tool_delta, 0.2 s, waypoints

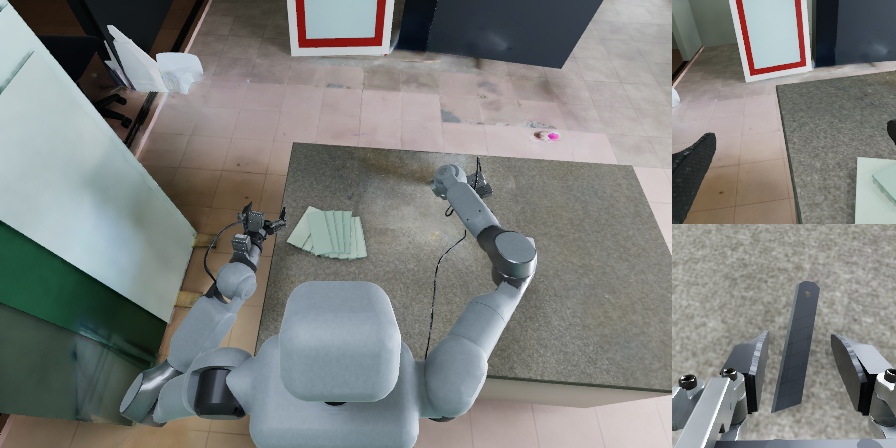R 552 1132 748, 60 79 11, 18 0 -98, 44. L -193 961 649, 15 25 96, 99 1 -16, 100. Camera 1149, 2 86 52, 100 -2 0

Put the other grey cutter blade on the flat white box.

R499500506500500499501
